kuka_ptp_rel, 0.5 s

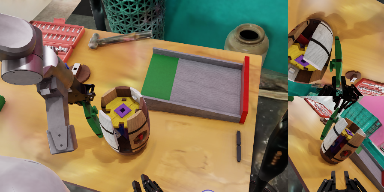R joints 19 59 -107 -117 3 7 -66, 245 -102 105, 87 42 -25, 49 -67 55, 18. L joints -105 28 119 -114 11 16 -62, 396 62 179, 34 0 -94, -28 95 -11, 11. Camera 12 -202 725, 60 17 -78, 19 -98 -8

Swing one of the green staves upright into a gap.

R: PTP_REL {A1 -2.36, A2 0.33, A3 2.65, A4 0.03, A5 -0.94, A6 0.02, A7 1.13}
R: GRIP(16.9)
L: PTP_REL {A1 0.02, A2 -0.60, A3 0.26, A4 0.31, A5 -0.25, A6 0.36, A7 0.35}
L: GRIP(0.0)
